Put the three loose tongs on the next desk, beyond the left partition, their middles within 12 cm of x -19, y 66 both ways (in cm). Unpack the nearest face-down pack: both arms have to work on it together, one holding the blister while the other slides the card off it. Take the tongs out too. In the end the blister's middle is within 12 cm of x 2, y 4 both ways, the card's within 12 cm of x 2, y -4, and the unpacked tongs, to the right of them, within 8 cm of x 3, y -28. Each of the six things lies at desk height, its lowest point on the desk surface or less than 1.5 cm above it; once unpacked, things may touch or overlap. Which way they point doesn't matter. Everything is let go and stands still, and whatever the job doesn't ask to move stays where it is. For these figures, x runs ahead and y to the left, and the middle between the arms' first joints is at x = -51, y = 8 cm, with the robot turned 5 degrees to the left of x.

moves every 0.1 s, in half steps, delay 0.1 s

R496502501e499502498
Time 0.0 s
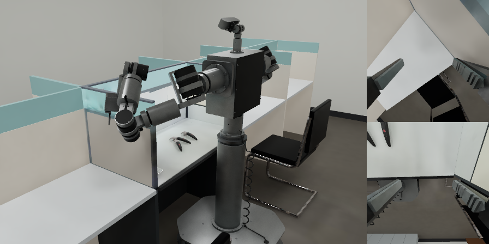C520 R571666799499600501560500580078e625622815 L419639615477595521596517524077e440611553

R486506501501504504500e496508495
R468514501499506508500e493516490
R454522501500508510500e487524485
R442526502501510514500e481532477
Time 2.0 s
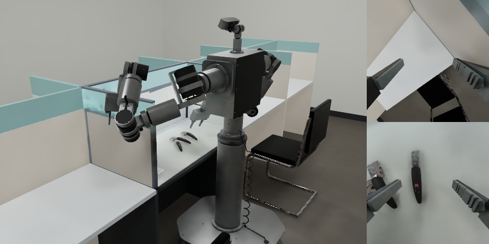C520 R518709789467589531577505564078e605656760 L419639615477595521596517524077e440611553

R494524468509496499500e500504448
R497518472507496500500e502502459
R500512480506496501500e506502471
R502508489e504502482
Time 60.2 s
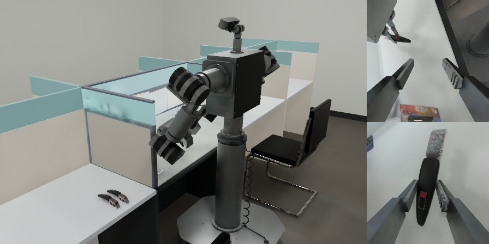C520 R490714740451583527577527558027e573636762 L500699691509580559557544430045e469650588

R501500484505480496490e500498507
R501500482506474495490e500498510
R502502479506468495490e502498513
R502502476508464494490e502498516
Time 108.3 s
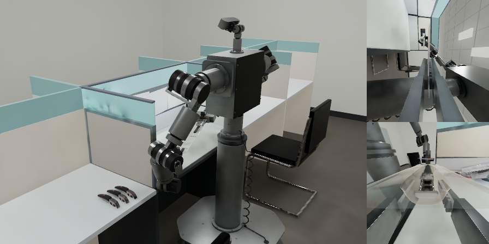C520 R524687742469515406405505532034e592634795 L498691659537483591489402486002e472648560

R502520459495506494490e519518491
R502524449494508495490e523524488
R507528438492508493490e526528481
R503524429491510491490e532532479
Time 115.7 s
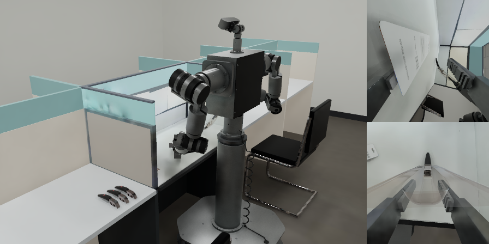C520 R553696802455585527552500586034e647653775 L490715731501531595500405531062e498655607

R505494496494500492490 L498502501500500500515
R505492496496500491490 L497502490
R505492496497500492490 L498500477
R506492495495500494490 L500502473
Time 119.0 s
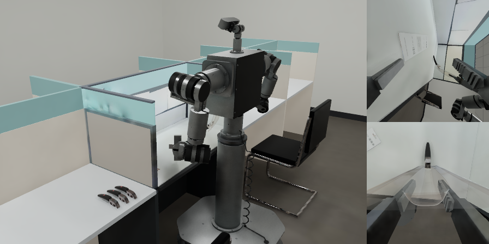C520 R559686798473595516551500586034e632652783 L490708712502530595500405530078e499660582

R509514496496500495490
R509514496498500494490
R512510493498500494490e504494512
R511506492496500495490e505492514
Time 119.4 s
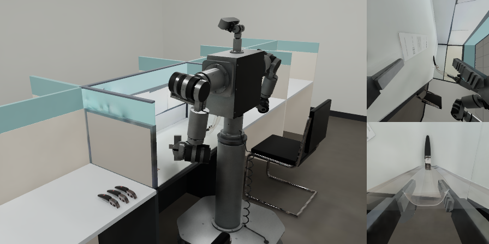C520 R561689796477596514551500586034e632652783 L490708712502530595500405530078e499660582

R508504497
R506502495499500498490
R510500493498500497490
R509500496
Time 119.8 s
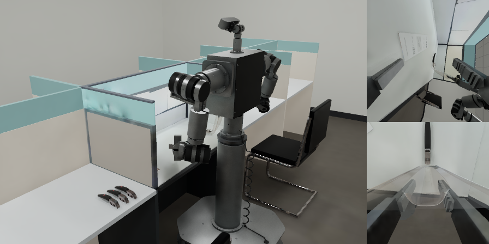C520 R563690795479597512551500586034e633651784 L490708712502530595500405530078e499660582

R508502497498500497490
R506500495e503492515
R506500495e506490515
R508500497
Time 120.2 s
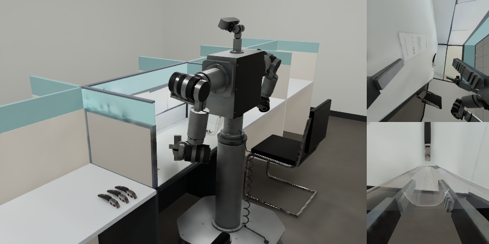C520 R565690794481598511551500586034e634651785 L490708712502530595500405530078e499660582

R505500496499500498490
R503500498
R503500498
R506500498e505490514
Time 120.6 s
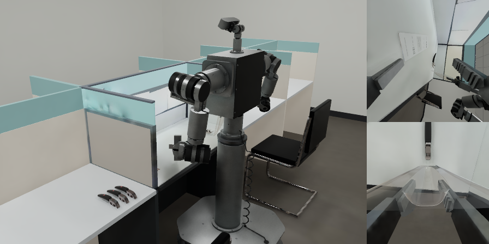C520 R566690793481598511551500586034e635650786 L490708712502530595500405530078e499660582

R505500496499500498490e505490516
R504500499
R503498498
R503500498
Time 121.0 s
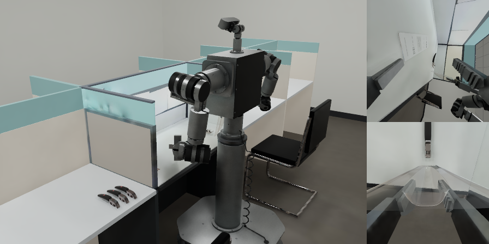C520 R567690793482598510551501586034e635649788 L490708712502530595500405530078e499660582

R503500498500500497490
R503500498e501490514
R504500499e506488515
R506500498
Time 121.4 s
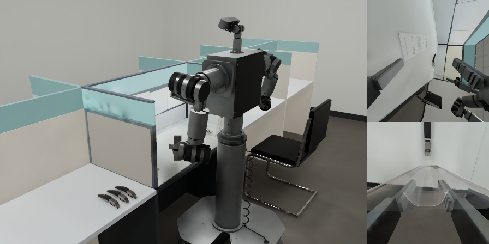C520 R568690792484598510551499586034e635648789 L490708712502530595500405530078e499660582

R505498496499500498490
hold
hold
Re503494508
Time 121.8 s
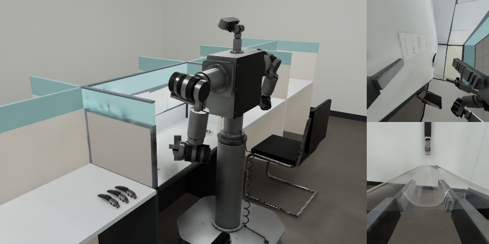C520 R568690792484598510551500586034e636648790 L490708712502530595500405530078e499660582

Re503494508
hold
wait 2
R491498487497502500490e488500504
R467490458493504500490e454502504
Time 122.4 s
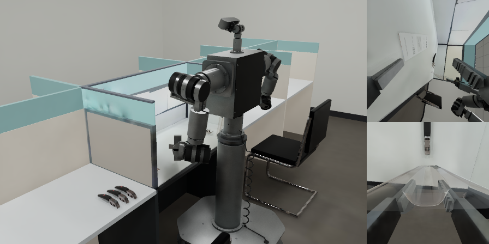C520 R568690792484598510551500586034e634647791 L490708712502530595500405530078e499660582

R444478427490502500490e416500504
R436466413493500498490e390492506
R443460418496500495490e385482505
R455462439502498496490e402478502
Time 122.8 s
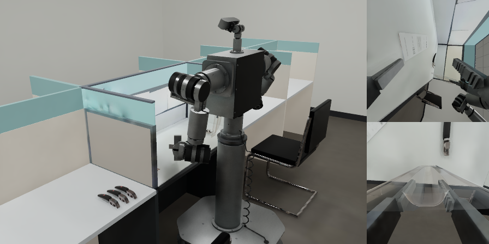C520 R557684776486599504554504584035e618646792 L490708712502530595500405530078e499660582

R474474464e437484499
R492490489e477494499
hold
hold
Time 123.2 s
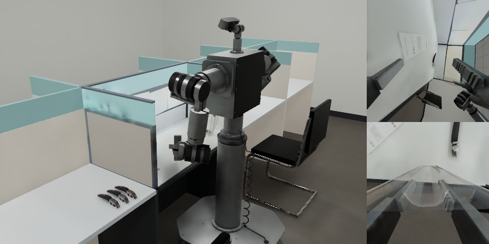C520 R552680770487599505553502585035e606644791 L490708712502530595500405530078e499660582

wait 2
R497502500500502500490e499500498
R487506502500506503490e499502496
R475510506500512507490e502504496
R461514511501516512490e504506495
R450518517503518515490e507508492
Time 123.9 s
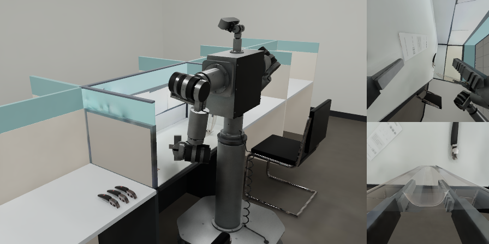C520 R548681771484598507558504581035e607644791 L490708712502530595500405530078e499660582

R443522524504522519490e509508491
R435524533506524522490e512510489
R429522539510524525490e509512486
R430520546513522528490e512512486
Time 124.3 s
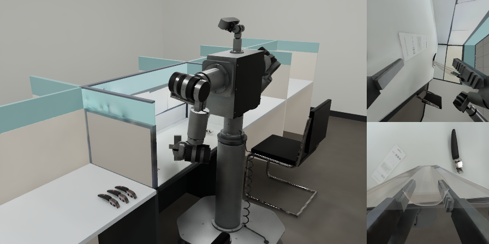C520 R535686777470594515570511570034e608646789 L490708712502530595500405530078e499660582

R429518552516518528490e517512485
R430514553520514530490e515512484
R432508549522508531490e517514483
R436506544524502530490e516514481
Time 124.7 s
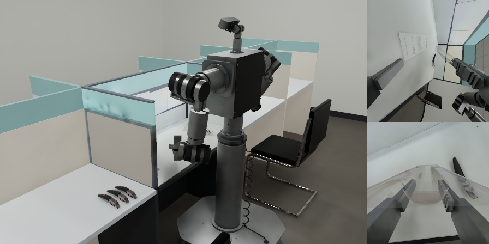C520 R519689788453582532575519563034e611649785 L490708712502530595500405530078e499660582

R439502532526496528490e517512483
R446500517526490526490e517512483
R450500502526484523490e517512483
R455504486527478520490e516510481
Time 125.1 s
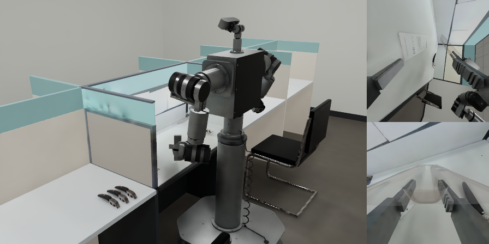C520 R506690794435563543568521570034e615652781 L490708712502530595500405530078e499660582

R462512468526474516490e517510483
R469518454523470511490e514508482
R475524442520468507490e515508484
R485532435518468504490e514508485
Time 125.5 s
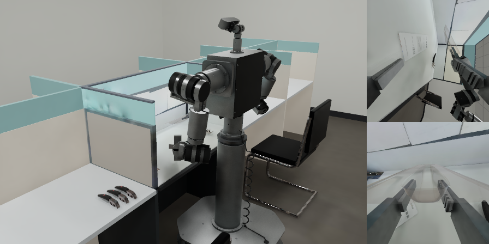C520 R498693787421547538549513586033e618654777 L490708712502530595500405530078e499660582

R493538433516468501490e512506486
R499540434513470498490e511506487
R504536440510476497490e509504489
R508532450508480497490e507504492
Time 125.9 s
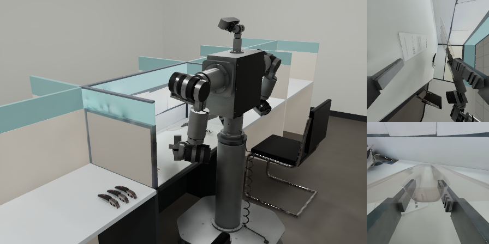C520 R496701772413543524529504596033e621655775 L490708712502530595500405530078e499660582

R507526462506484498490e506502495
R505516479502492499490e503502498
R502506493e502500499
hold
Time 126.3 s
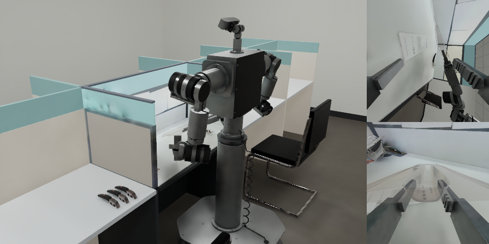C520 R497705766412544517520500598033e622655773 L490708712502530595500405530078e499660582

hold
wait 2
R500512500
R500524500
R499514498
